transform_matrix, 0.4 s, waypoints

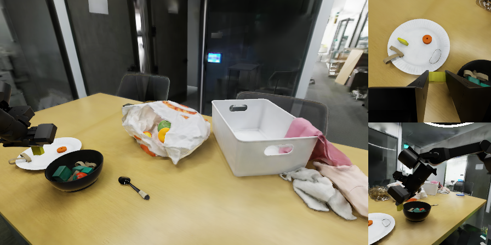R 394 322 128, 50 27 -82, 47 -88 -1, 22. Camera 105 -319 455, 84 33 -44, 37 -93 0
matrix: 0.729 0.467 0.501 0.394 0.378 -0.884 0.275 0.322 0.571 -0.011 -0.821 0.128; gripper: 0.022

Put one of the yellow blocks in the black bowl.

matrix: 0.746 0.563 0.356 0.367 0.504 -0.826 0.251 0.186 0.436 -0.007 -0.900 0.121; gripper: 0.011
